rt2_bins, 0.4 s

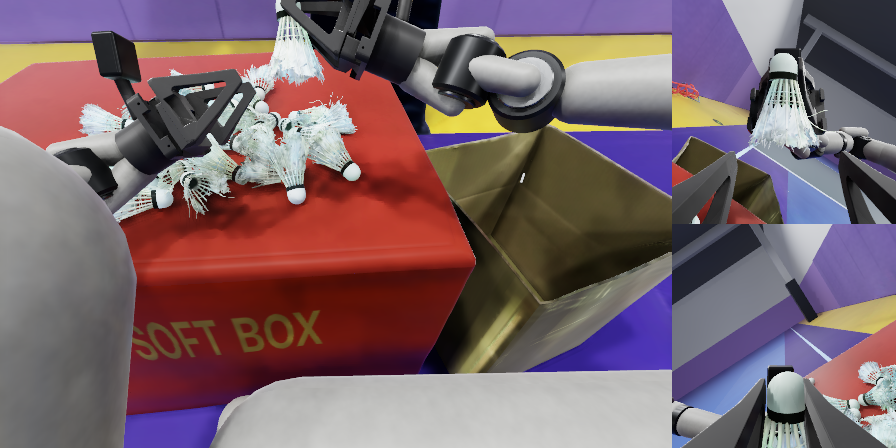R 461 93 658, 20 93 31, 84 0 -54, 23. L 417 157 594, 30 -86 42, -84 -2 55, 64. Base. Camera 61 59 750, 69 -2 -72, -2 -100 0

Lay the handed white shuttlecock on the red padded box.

0 128 127 129 128 126 128 194 127 122 127 122 125 124 72 128 128 128
